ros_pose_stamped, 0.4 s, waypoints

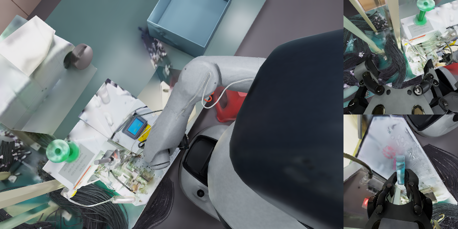R 263 97 25, 0 -7 -100, -71 70 -5, 19. L 357 450 373, 76 -30 -57, -38 -92 -1, 121. Camera 227 76 975, 9 -15 -98, -86 -51 0
right_pose: {position: {x: 0.2634, y: 0.0967, z: 0.0250}, orientation: {x: 0.385, y: -0.922, z: 0.033, w: 0.015}}
right_gripper: {position: 0.0191}
left_pose: {position: {x: 0.3566, y: 0.4501, z: 0.3727}, orientation: {x: 0.870, y: -0.175, z: 0.454, w: 0.084}}
left_gripper: {position: 0.1206}

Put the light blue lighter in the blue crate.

right_pose: {position: {x: 0.2414, y: 0.0938, z: 0.0368}, orientation: {x: 0.262, y: -0.965, z: 0.012, w: 0.013}}
right_gripper: {position: 0.0056}
